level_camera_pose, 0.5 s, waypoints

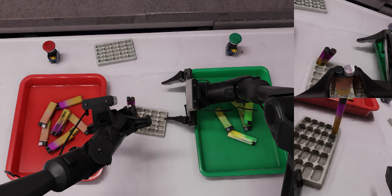R 57 838 392, -88 46 7, -5 -24 97, 100. L -46 741 316, 29 61 73, 91 -41 -3, 22. Camera 871, 0 90 43, 100 0 0
R514709348412546507495476597100 L488685329529561573591459497022

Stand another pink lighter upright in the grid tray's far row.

R515711348413548506494477597100 L494683334516552584599494485011
